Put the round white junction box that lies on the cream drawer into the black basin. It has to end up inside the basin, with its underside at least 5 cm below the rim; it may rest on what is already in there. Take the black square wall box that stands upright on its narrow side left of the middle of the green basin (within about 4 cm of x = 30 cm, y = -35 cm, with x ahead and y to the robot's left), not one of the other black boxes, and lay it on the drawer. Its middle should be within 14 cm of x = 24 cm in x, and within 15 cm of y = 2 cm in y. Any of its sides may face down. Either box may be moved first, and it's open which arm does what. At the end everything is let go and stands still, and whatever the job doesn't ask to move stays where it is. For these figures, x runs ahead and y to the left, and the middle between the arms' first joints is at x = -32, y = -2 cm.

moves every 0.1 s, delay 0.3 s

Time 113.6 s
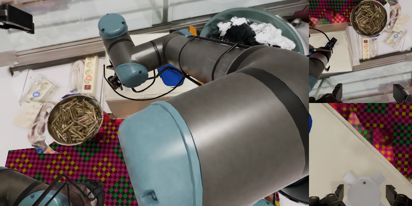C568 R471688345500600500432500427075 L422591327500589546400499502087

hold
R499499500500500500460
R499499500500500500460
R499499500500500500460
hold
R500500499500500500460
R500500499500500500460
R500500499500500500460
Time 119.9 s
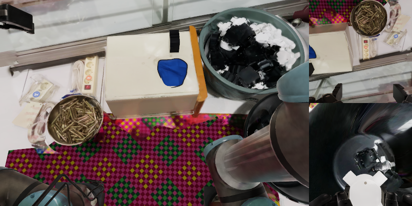C568 R639680285500600500434500575052 L422591327500589546400499502087

hold
R502504500
R509514501
R518530502
R527549502
R533567502
R536583501
R533596500
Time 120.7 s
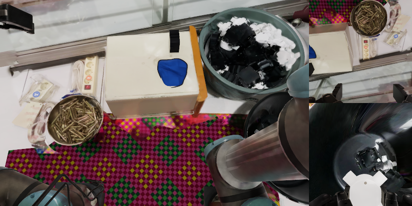C568 R640683285500600500434500575052 L422591327500589546400499502087

R528603498
R520604496
R512598495
R506585494
R502565495
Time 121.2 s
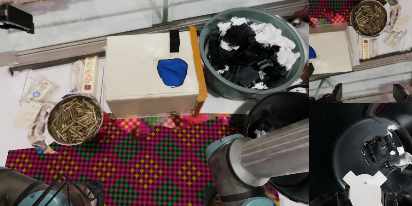C568 R650707285500600500434500575052 L422591327500589546400499502087

R500543496
R499525497
R499513498
R500506499
R500503500
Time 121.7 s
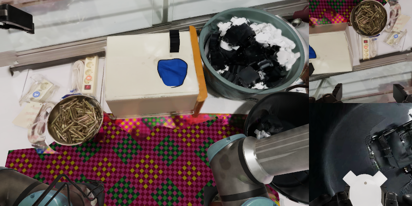C568 R653730283500600500434500575052 L422591327500589546400499502087

hold
R500502500
R500503500
R500504500
R500504500
R500505500
R500505500
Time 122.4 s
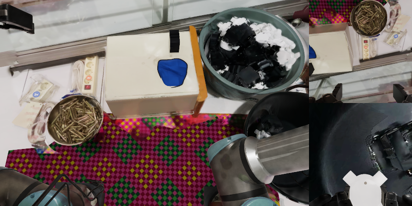C568 R652733283500600500434500575052 L422591327500589546400499502087

R500505500
R500505500
R500505500
R500505500
R501504500
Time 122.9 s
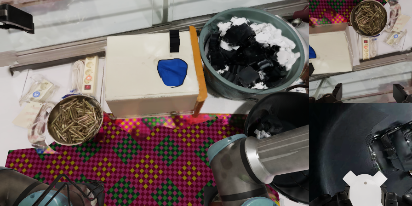C568 R652734283500600500434500575052 L422591327500589546400499502087

R501504500
R501503500
R500502500
hold
hold
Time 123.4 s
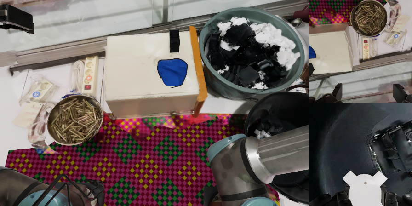C568 R652735283500600500434500575052 L422591327500589546400499502087

R500501500500500500528
R500500500500500500528
R500500500500500500528
R500500500500500500528
R500500500500500500521
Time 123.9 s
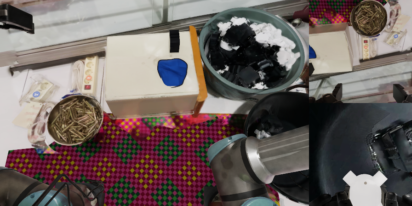C568 R653736283500600500434500575052 L422591327500589546400499502087

R500500500500500500506
hold
hold
R501496500
R505484502
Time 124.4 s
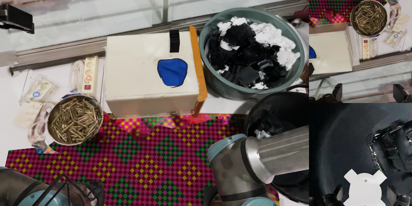C568 R653736283500600500434500575079 L422591327500589546400499502087

R509467503
R513445504
R514424505
R512406505
R506392505
R497383503
R488381501
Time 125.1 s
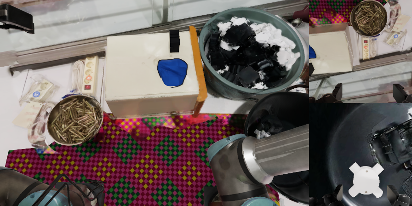C568 R655724284499600500434500575079 L422591327500589546400499502087

R479385499
R474396497
R472412496
R476434496
R483457497
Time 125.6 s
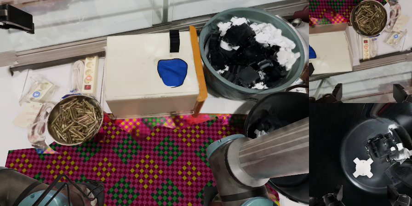C568 R655691284499600500434500575079 L422591327500589546400499502087

R489475499
R494487500
R497493501
R499497501
R500498501
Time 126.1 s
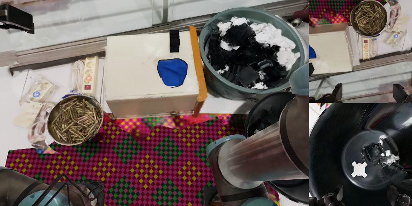C568 R648673283500600500434500575079 L422591327500589546400499502087

hold
hold
hold
hold
hold
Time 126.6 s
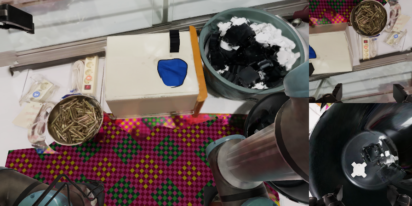C568 R648672283500600500434500575079 L422591327500589546400499502087

hold
hold
hold
hold
hold
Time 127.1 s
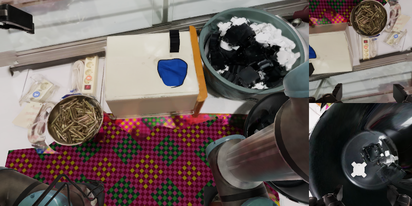C568 R648671284500600500434500575079 L422591327500589546400499502087

hold
hold
hold
hold
hold
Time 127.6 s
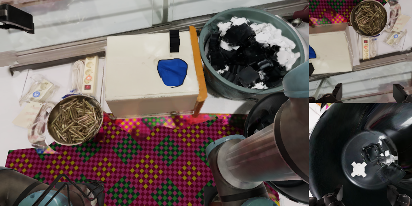C568 R648671284500600500434500575079 L422591327500589546400499502087

done
